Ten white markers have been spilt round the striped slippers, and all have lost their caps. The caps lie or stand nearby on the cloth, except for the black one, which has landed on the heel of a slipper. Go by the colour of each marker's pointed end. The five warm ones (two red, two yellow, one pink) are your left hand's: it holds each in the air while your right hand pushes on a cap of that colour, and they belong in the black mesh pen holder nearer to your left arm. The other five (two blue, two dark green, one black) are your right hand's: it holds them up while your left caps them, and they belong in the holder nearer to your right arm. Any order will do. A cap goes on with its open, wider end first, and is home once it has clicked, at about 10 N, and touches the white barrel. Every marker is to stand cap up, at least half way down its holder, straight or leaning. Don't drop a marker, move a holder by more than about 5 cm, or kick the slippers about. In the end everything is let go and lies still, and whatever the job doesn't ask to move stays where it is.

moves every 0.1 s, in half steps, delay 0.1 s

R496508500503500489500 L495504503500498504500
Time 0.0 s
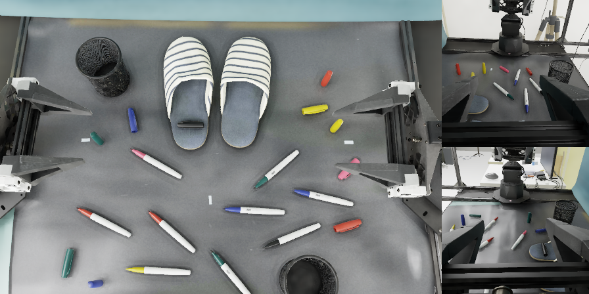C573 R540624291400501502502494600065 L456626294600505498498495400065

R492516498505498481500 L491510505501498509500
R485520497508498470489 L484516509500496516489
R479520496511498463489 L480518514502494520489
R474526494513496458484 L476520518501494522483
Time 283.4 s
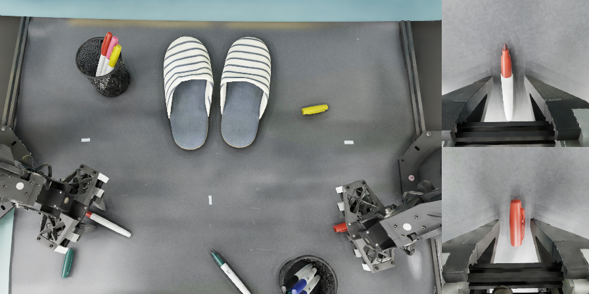C573 R564696268498599511527511404032 L440695273519598491544500590032

L503500494
L505498493
L503500494
L503498494
L503498494
L503500494
L507500492
L511498491
L509498492
L508498493
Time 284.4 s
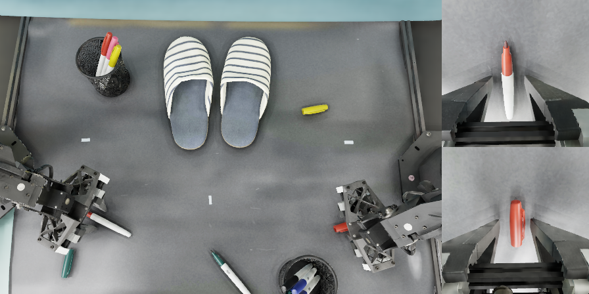C573 R564696268497599511527512404032 L441695273519598491545500590032

R500500500498500501468 L506498494499498498468
R500500500498500501468 L506498494499498498467
R498500501500502500481 L505498497502500499480
R497498502500502500490 L503500498502500499491
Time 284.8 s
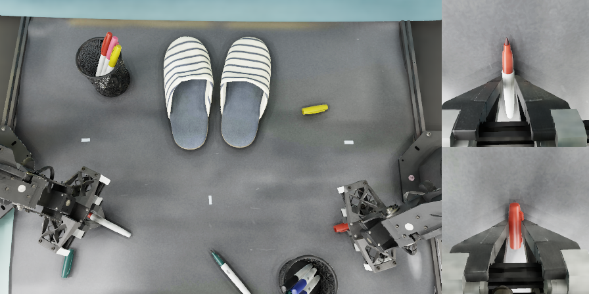C573 R564696267498599511527511404011 L441695272519598491544500590010

R498500501500500500490 L502500499500500500491
R497500499500500500490 L503498498499500498491
R496492500 L503492498
R496484500 L502486499
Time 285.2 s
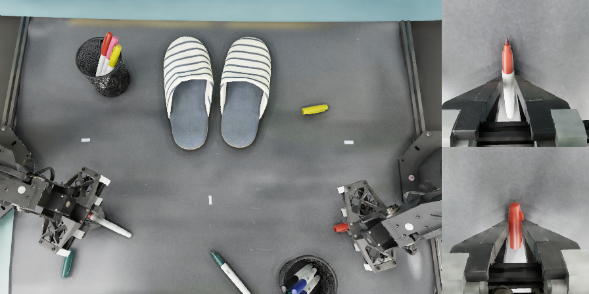C573 R564696268498599511527511404011 L441695272519598491544500590010

R491470501499510505490 L504476500500508496491
R483458498496518514490 L506464499499518491491
R477450497491528521490 L511458496501528486491
R475446496488534523490 L514454496503534482491
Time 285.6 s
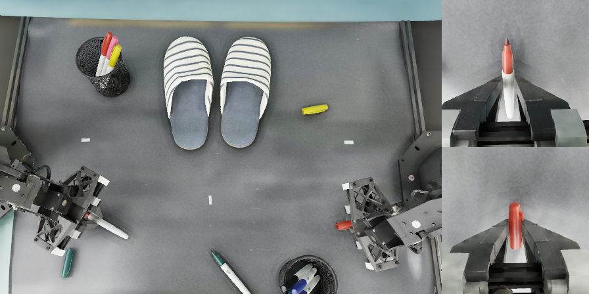C573 R564691268495599510518511402011 L441691272521597490553498585010

R476446495486538524490 L516454495504536479491
R477446497486540524490 L516454495504538479491
R477448497483538523490 L516456495505538481491
R476448498483536523490 L518456494507536480491
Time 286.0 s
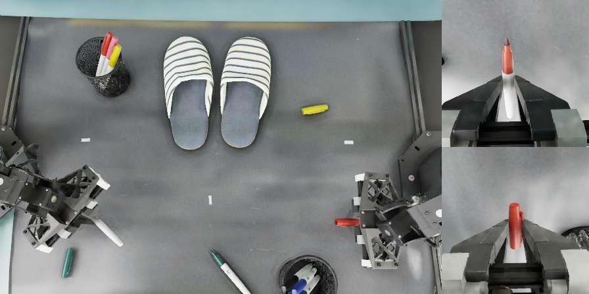C573 R561684268484599506496505400011 L443685271528595487568490572010

R475448496482538522490 L521456492506536478491
R474446494481538523490 L526454492508538477491
R470446492479538524490 L527454491508538477491
R467444491479536524490 L529456490509536476491
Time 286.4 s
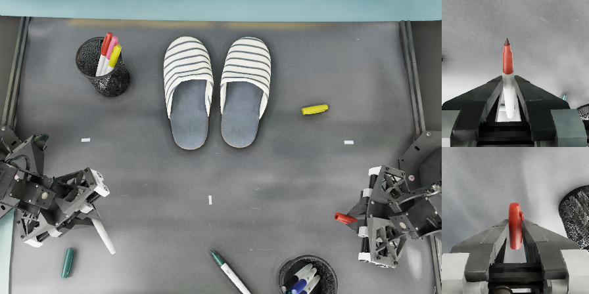C573 R558675267472596500470492405011 L445679270535592484583477551010

R464442491476536523490 L531456489509536476491
R464442491476534523490 L532456488511536475491
R464442491474534522490 L532456488511536475491
R463442489472534523490 L534456487511536475491
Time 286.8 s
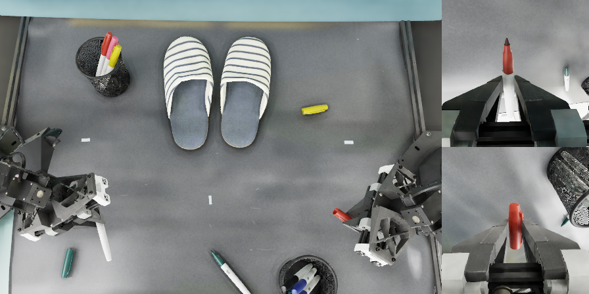C573 R554668267463593496454478414011 L449674269541589482588466533010

R462442487471534521490 L535458484513536474491
R461442485471534521490 L536458486513534474491
R461442485469534522490 L537456483513536471491
R460440486466532522490 L538456485514536473491
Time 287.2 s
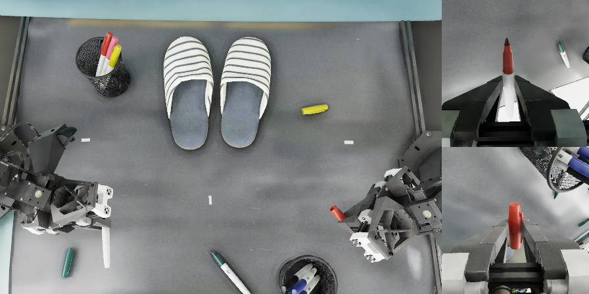C573 R550661265452587491440460431011 L453669267547586480588454511010

R459440485466530522490 L538456485516534472491
R458440487465532520490 L537458483516534472491
R459440485464530521490 L538458482516534472491
R459440485464528521490 L539460484518534471491
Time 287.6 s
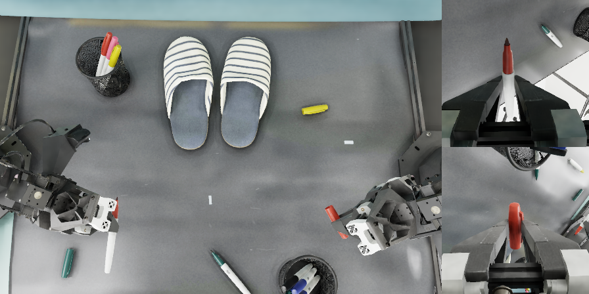C573 R545653264442580486433443452011 L458664266554581478581442488010

R458438483461528520490 L541462483518532471491
R456438484460526519490 L541462483518532471491
R456438484460526519490 L540462481520532470491
R456440484458526520490 L540464481521532472491
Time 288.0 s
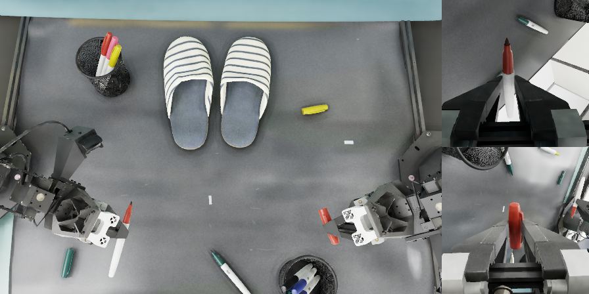C573 R539646262433571481433430477011 L463660263561575475568435466010

R455440482457524518490 L542460480520532470491
R455442482457522518490 L541462483521530472491
R453440483454522517490 L541462483520528470491
R455442482454520517490 L543460482521528469491
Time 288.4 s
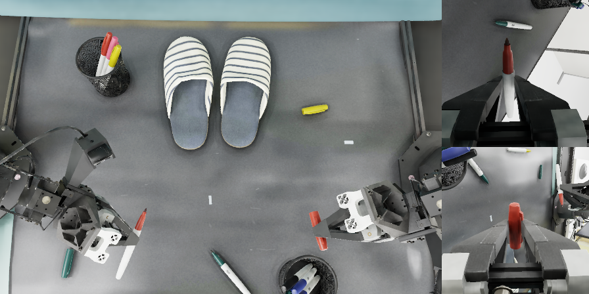C573 R533639260423559475438422507011 L469656261567569473548432444010

R455442482454520517490 L543460482523528468491
R454442480453518515490 L542462480523528468491
R452442481453516515490 L542462480523526468491
R451442482453516515490 L542460480523526468491
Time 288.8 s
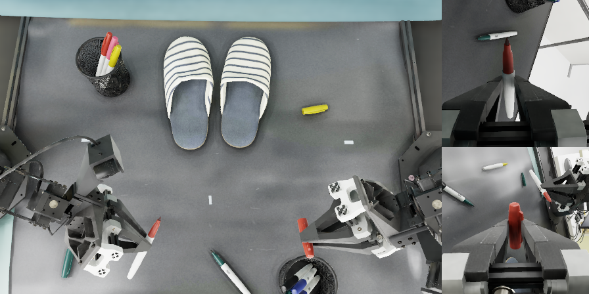C573 R527633257418549471444423531011 L474654259571564471530435430010

R451442482452516516490 L542458480525526467491
R452442481452514516490 L542460480526526469491
R452442481452512516490 L542460480526524469491
R451444482451512515490 L542458480527524466491
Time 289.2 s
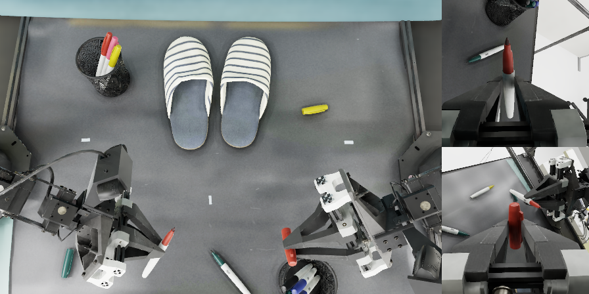C573 R520627254412535467452433557011 L481650256576557470508445417010

R449444483451512515490 L542458480527524466491
R451446482451510515490 L542460480528524465491
R451446482448508514490 L542458480528522465491
R449448483449508516490 L542456480527520466491
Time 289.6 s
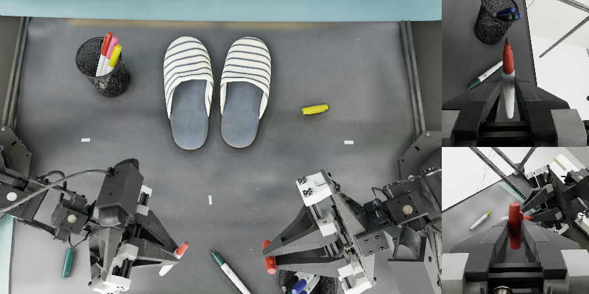C573 R514623252409523465458448575011 L486648254580551468489459409010

R449452483452506516490 L540454481524516465491
R452454484455504514490 L539456484521514469491
R463460489466502513490 L529460486514510476491
R469464490470502513490 L525462488512508477491
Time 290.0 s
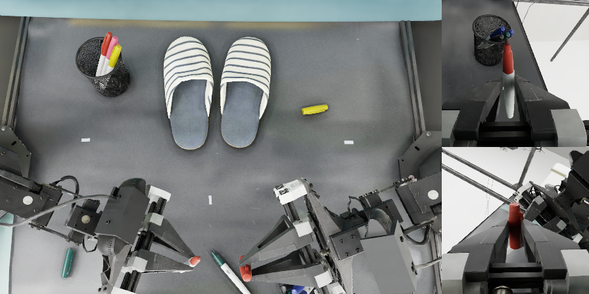C573 R506620249407510464463468587011 L492645251583544467474478406010

R471468494472502512490 L524462489512508477491
R471468494472502512490 L522462490510508478491
R474470494475502512490 L519466489510508481491
R482470497483502510490 L514468492507506484491
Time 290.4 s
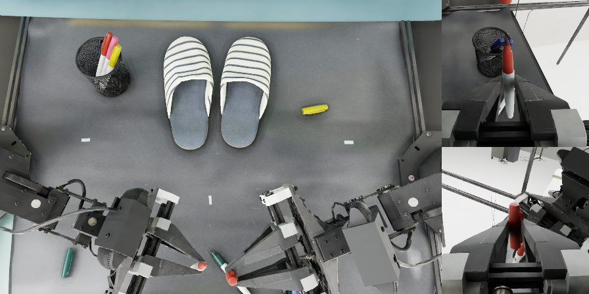C573 R502620247407503464464480591011 L495644250585540466468487406010

R485470497483502510490 L514466492507506484491
R484474496480500509490 L517464493509506483491
R481474495476500511490 L517464490511508480491
R485474495483500510490 L514466492507506484491
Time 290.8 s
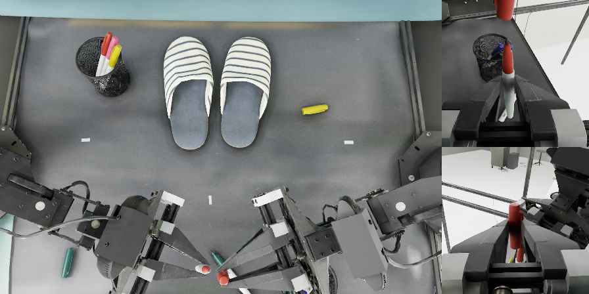C573 R500620247406499465465488593011 L496643249586538465465495407010

R491472496490500510490 L511468496502502487491
R494470497493500508490 L507470496498502489491
R495470499495500507490 L507470496498500489491
R496470500495500507490 L505470497499500491491
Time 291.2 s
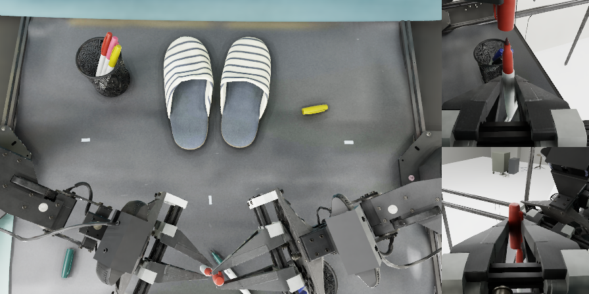C573 R499620247406496465465491593011 L497643249587536465463499407010

R496472498495500507490 L505472497498500492491
R497476499497500506490 L503476498497500495491
R499484498 L501478497
R500490500 L502484499
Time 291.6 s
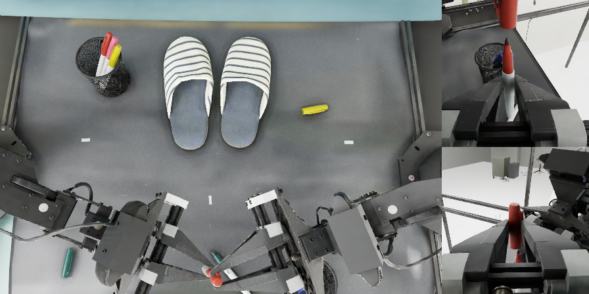C573 R498618247407493465466492594011 L498641249587534465463499407010

R501494502 L500486500
R501496502 L500494500
L500496500
hold
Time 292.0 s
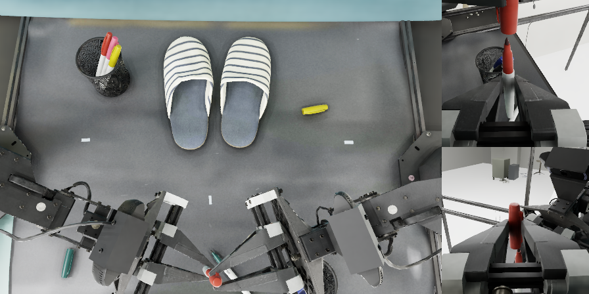C573 R498617247407493465466492594011 L498639249588533465463499407010

hold
R499498503
R497498506
R498498508
R498500508
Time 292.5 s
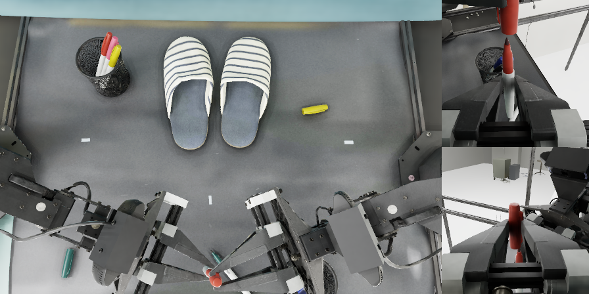C573 R498617247407493465465492593011 L498639249588533465463499407010

R498500504
R498502504
R498504504
R498508504
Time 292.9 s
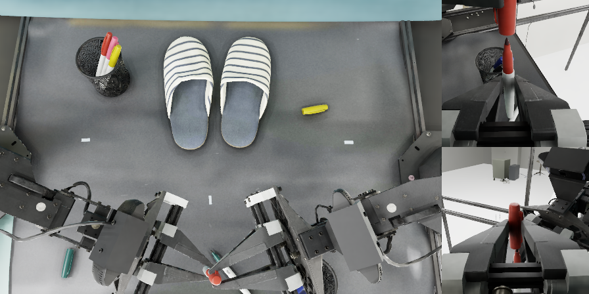C573 R498617247407492465465492594011 L498639249588533465463499407010

R498514504
R497520502
R495534503
R496540505
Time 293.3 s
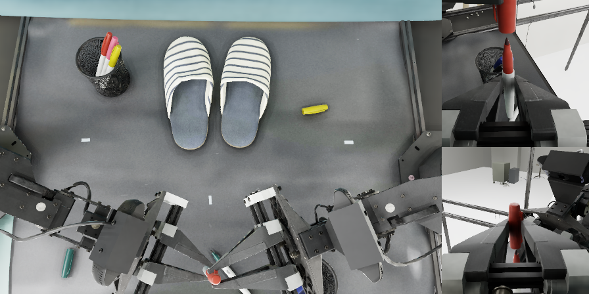C573 R498617247407490465466492594011 L498639249588533465463499407010

R497546502
R495548503
R497546502 L500500500
R498544504 L500498500
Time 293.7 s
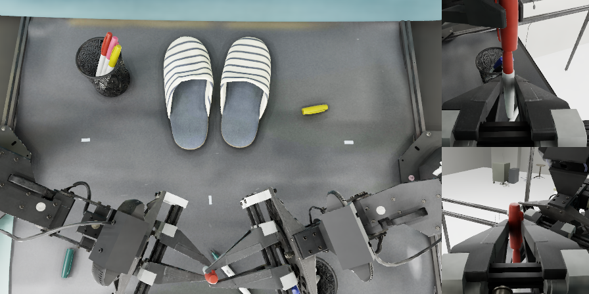C573 R497621247407490465466492594011 L498639249588533465463499407010

R499544503
R498548504503500494490 L501494502
R498552504502502492490 L503490501
R497556506504502491490 L504484502
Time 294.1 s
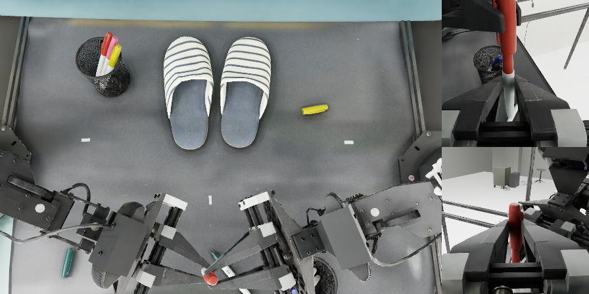C573 R497622247407487464465492593011 L497640248587534464462499407010

R496554509503502489490 L506482506
R500540507503502494490 L505488504
R500532507503502494490 L505490504
R500532507503502494490 L505488504
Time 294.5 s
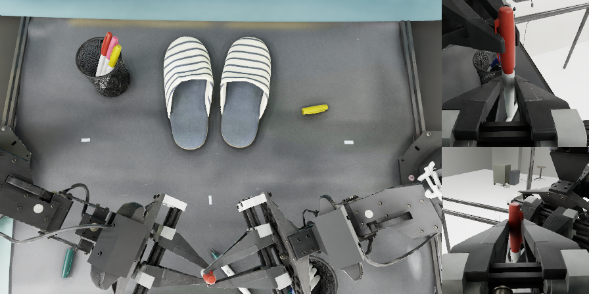C573 R496625247407488465465492593011 L497639248587534464462499407010

R500532507502502492490 L505488504
R501530506502502492490 L505488504
R500530507502502492490 L505488504
R500528504503500494490 L505486504
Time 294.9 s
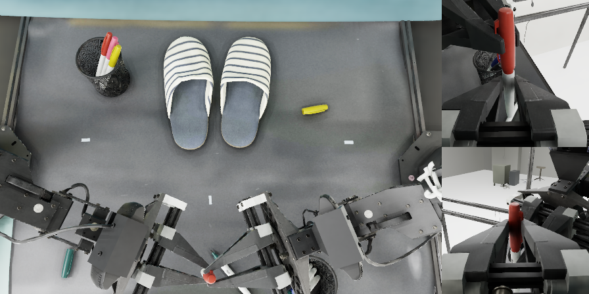C573 R496626247407488465466493594011 L497639248587535464463499407010

R499524505503500494490 L504490502
R500516504 L503490501
R499514503 L503490501
R499516503 L503490501
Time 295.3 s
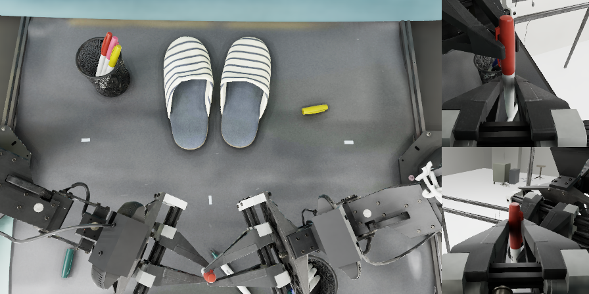C573 R496627247407489465465492593011 L498639248587534465463499407010

R499514503 L503490501
R499514503 L503490501
R499516503 L503490501
R499516503 L503492501
R499514503 L503494501
R499514503 L503494501
R499514503 L501494502
R499516503 L500496500
R499516503
R499516503
R499516503
R501496502
R502476503
R503482501
R503490498 L498506497
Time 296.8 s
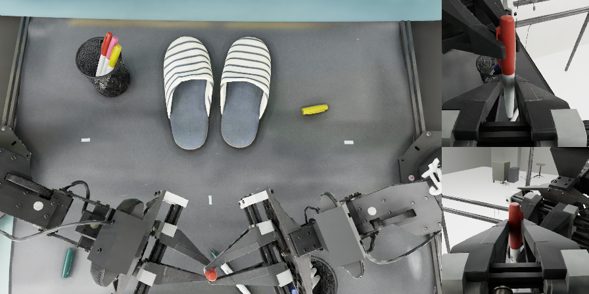C573 R497625248407491465466492594011 L498637249588532465463499407010

R500498496 L497512495
R500498496 L496514493
R500498496 L495510496
R500498496 L496510498
R500498496 L496512498
R500498496 L498510497
R500498496 L496510498
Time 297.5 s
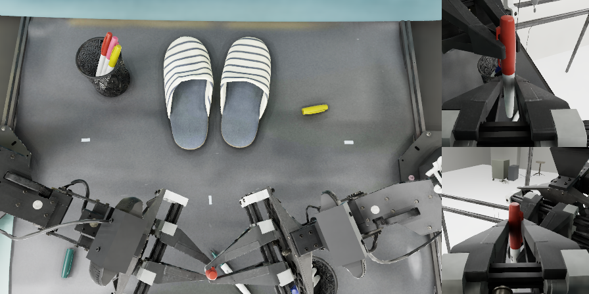C573 R497624248407492465466492594011 L498637249588532465463499407010

R501498497 L498508497
L499508498
R501496497 L499508498
L499508498
L499508498
L499506498
L499508498
L499506498
L499506498
L499506498
L499506498
L499506498
L497504499
L497504499
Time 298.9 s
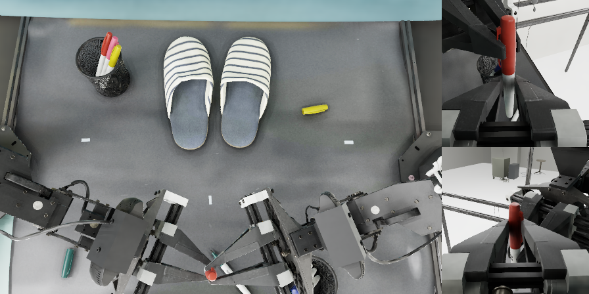C573 R497625248407492465466492594011 L498637249588532465463499407010

L497504499
hold
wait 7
R502500499500500500517
R500500500500500500517
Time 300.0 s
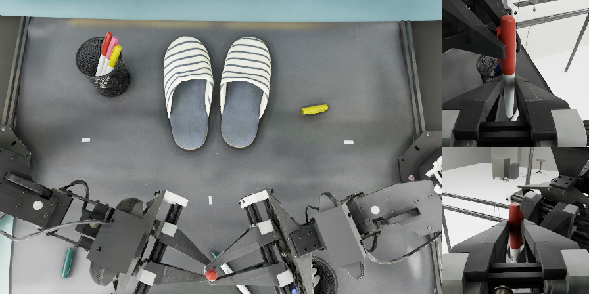C573 R497625248407493465465492594012 L498637249588532465463499407010

R500500500500500500514
L503502510
L505500513
L506500510
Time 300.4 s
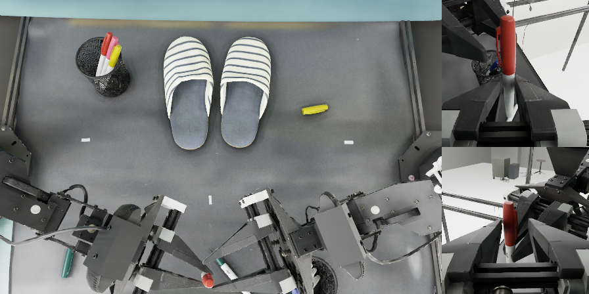C573 R497625248407493465465492594027 L497637247587533464462499408010

L506500510
R506500503 L504500507
R512500505 L502500503
R524498509
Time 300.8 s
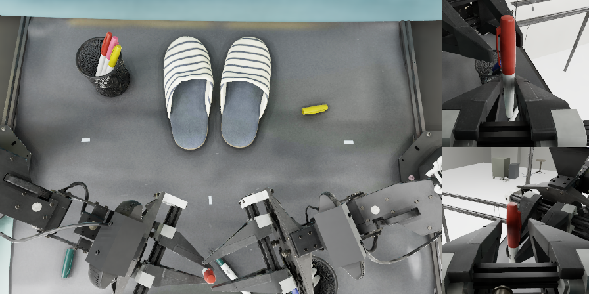C573 R497625248407493465465492594027 L498637248588533464463499407010

R534496510
R540498514496502493500 L489500518501498502491
R543500514494504482500 L477498536501494502491
R538510513494504473500 L467496558502490503491
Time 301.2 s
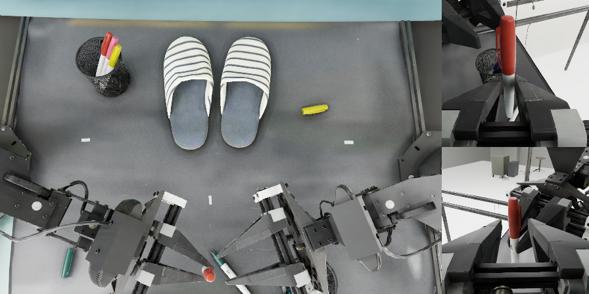C573 R502625250406495466466494594027 L497638250588534465463499407010

R531518510491502468500 L462490570502486503491
R524522509492502470500 L463494568500488504491
R516528507492504470505 L462496570500486504491
R510528506493504472505 L461498573500484504491
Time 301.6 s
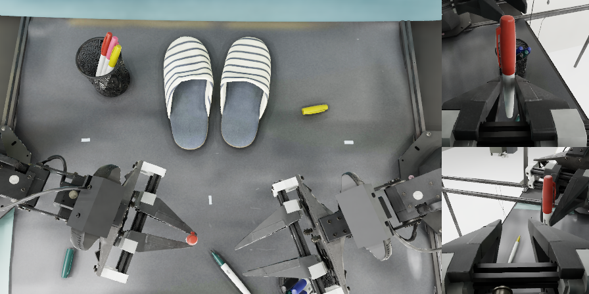C573 R507628253406512468469505595029 L491637262589536473471499404010

R505532504492504470500 L461498576500484504491
R503516501493502481500 L471500554499488503491
R498512501493504481500 L472502555500486504491
R496512500492504479500 L467506563501484506491
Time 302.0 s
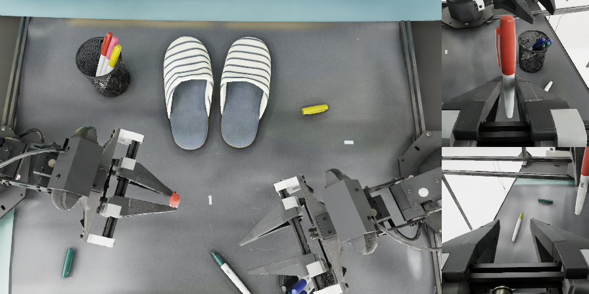C573 R508634253408524470472512595032 L486636273591537480479499402010

R494516501492504474500 L462504575501480506491
R494512501494504482500 L472504555500486504491
R492516502495504480500 L471506554500484504491
R490522503493504476500 L468508560500482504491
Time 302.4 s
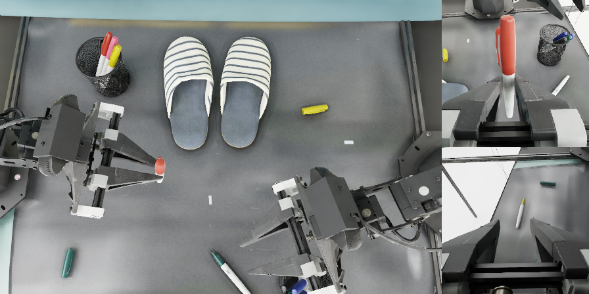C573 R508637253412536470476520595032 L480636284591539489489499401010

R489528504494506473500 L464506574501478506491
R489520504495504480500 L474506554501482506491
R489520504495504480500 L474508554501482506491
R489522504493506476500 L470512559501480506491
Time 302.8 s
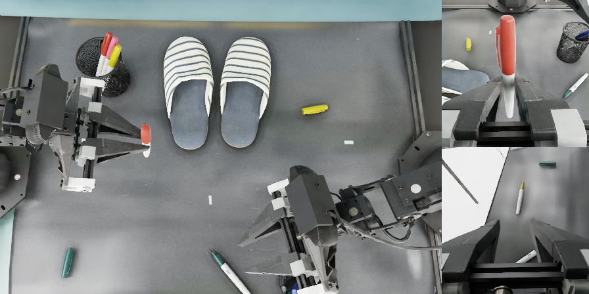C573 R508641253416546470480525595032 L475635295591541499499499400010

R489526504491508473500 L462512575500474507491
R489518504496504481500 L472510555501482506491
R488518503496504481500 L472510555501482506491
R488522503494506478500 L471512561500478507491
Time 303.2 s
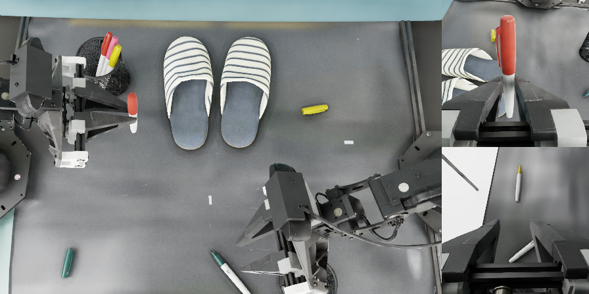C573 R507645253423556471487532594032 L470635305590542510512499401010

R488526503493506472500 L465512576498472508491
R490518503495504480500 L473514557500480507491
R489518504495506480500 L472514555500480507491
R488520503494506478500 L470514559497478506491
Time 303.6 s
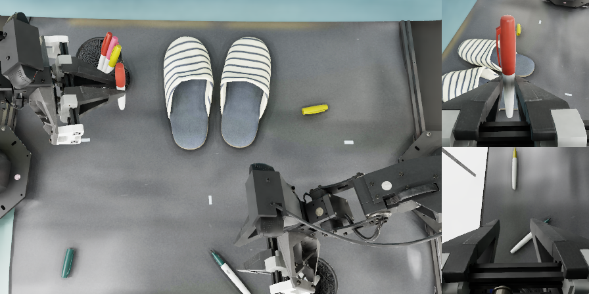C573 R507649254431566471495536593032 L465636316587544522525500403010

R488524503494506473500 L464516574497472506491
R490518503495506480500 L472516555497480506491
R489518502493506481500 L472516555497480506491
R489520502494506478500 L470518559497476506491
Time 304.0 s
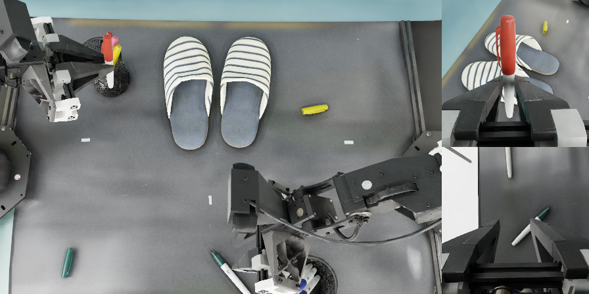C573 R506653254439574471503539592032 L459636327582546534538500408010

R488522503492508474500 L463520572495470507491
R489516504495506480500 L473518553497480506491
R489516502495508480500 L473526553497480506491
R489518502494508478500 L471532558495478507491
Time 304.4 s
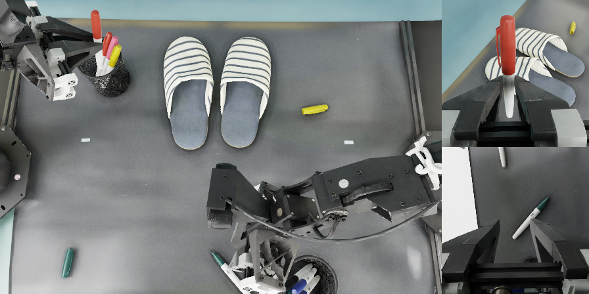C573 R505657254449581470512541590032 L454637337576548545551499414010

R488524503494508473500 L462540570495474507491
R490516503496506481500 L472532551494480506491
R489516504496508481500 L477550532496486505491
R491518501494508478500 L480572518496490505491
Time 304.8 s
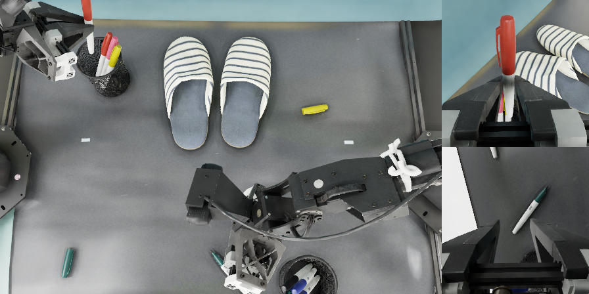C573 R504661254459586470522541588032 L448641347568550554562500422010

R489524502494510473500 L477586520496490505491
R490514503494508482500 L481564515496492505491
R492514502496508481500 L487562505497496502491
R491514501495508480500 L491566496
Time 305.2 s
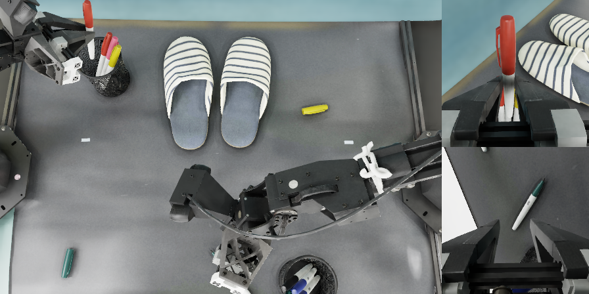C573 R504665253470590469532540586032 L445652350565551556566500425010

R491514501495508480500 L492568493
R492512502497508483500 L492560493
R492506502498506489500 L493544495
R494506501498506489500 L493538495
